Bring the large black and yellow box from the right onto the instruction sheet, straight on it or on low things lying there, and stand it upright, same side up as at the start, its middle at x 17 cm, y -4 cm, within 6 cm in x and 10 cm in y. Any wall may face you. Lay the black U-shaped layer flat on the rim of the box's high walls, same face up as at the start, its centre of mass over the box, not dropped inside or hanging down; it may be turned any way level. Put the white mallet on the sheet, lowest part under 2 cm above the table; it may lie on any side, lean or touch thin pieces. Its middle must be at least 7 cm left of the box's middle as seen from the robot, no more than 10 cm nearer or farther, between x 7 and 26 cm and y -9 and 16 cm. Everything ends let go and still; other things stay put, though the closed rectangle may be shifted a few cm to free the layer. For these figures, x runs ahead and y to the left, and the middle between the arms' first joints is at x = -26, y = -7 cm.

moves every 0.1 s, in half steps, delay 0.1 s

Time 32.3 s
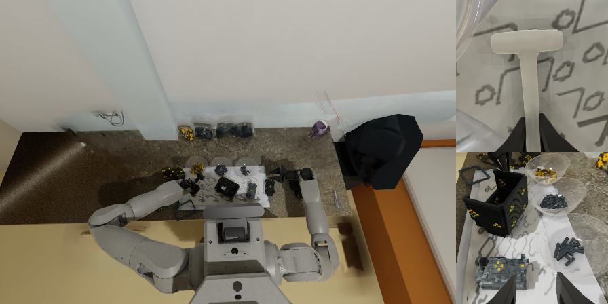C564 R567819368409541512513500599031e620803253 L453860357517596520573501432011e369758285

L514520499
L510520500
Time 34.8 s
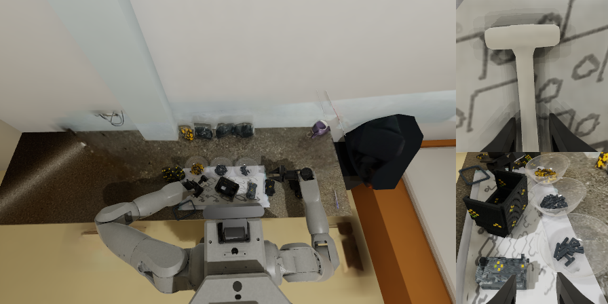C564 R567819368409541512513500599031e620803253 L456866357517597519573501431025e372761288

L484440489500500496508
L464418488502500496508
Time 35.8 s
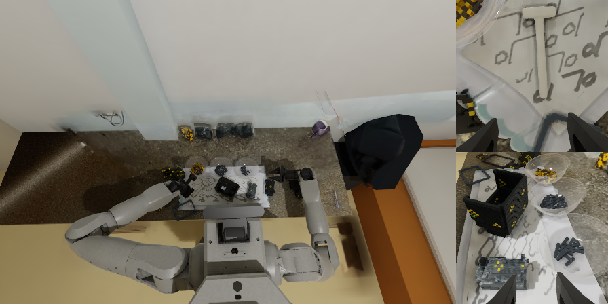C564 R567819368409541512513500599031e620803253 L444839351523594524572500431052e358743272

hold
hold
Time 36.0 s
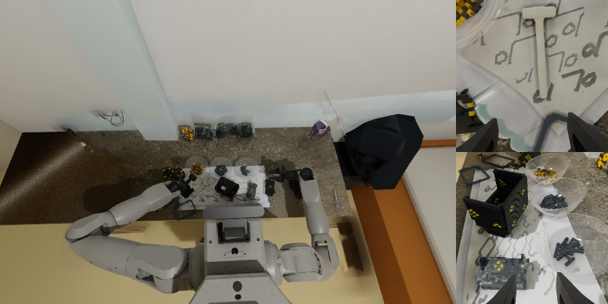C564 R567819368409541512513500599031e620803253 L444839351523594524572500431052e358743272

hold
hold
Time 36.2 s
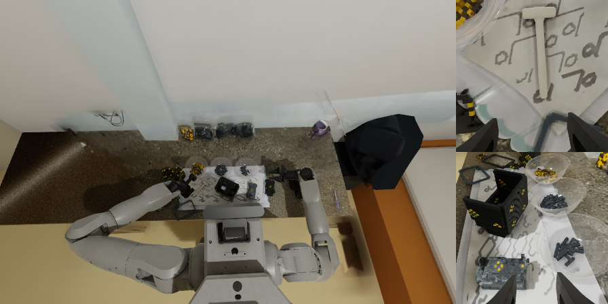C564 R567819368409541512513500599031e620803253 L444839351524594524572500431052e358743272

hold
hold
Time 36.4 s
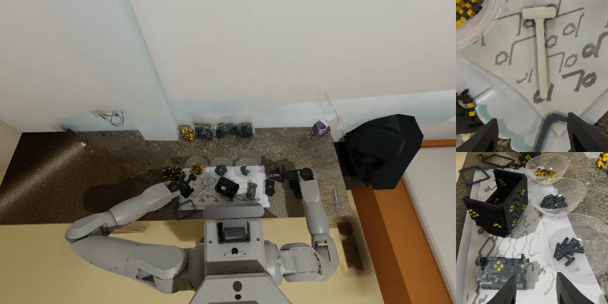C564 R567819368409541512513500599031e620803253 L444839351524594524572500431052e358743272

hold
hold
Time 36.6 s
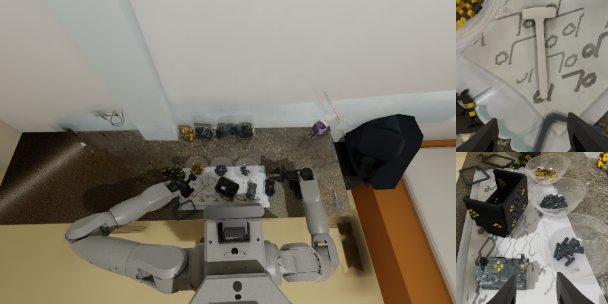C564 R567819368409541512513500599031e620803253 L444839352524594524572500431052e358743272

hold
hold
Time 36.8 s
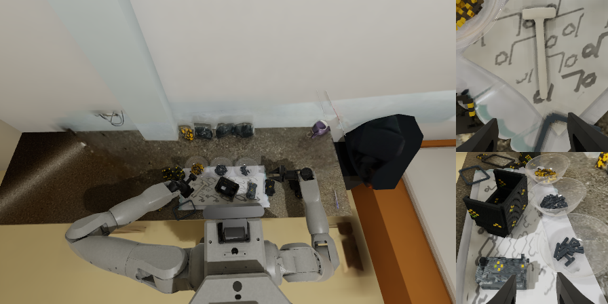C564 R567819368409541512513500599031e620803253 L444839352524594524572500431052e358743272

hold
hold
